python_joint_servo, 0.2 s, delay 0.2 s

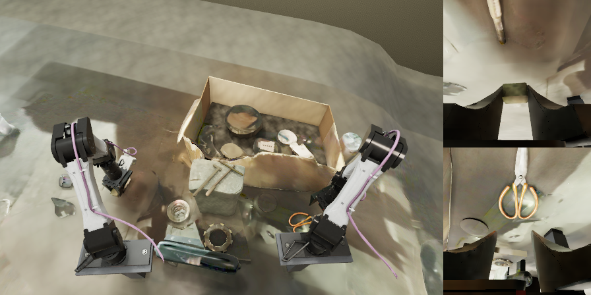R joints -38 131 37 6 -2 30, 181 -418 87, 4 2 -100, -93 -37 -5, 55. L joints 16 143 69 -17 0 41, 306 426 79, -2 0 -100, -41 -91 1, 36. Camera -197 -6 1133, 56 -3 -83, -5 -100 0
right.servo_j([-0.658, 2.290, 0.641, 0.100, -0.043, 0.530])
right.gripper.move(0.055)
left.servo_j([0.286, 2.492, 1.207, -0.300, -0.009, 0.713])
left.gripper.move(0.036)

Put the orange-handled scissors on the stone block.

right.servo_j([-0.668, 2.628, 0.722, 0.324, -0.062, 0.570])
right.gripper.move(0.054)
left.servo_j([0.289, 2.489, 1.205, -0.304, -0.003, 0.715])
left.gripper.move(0.000)
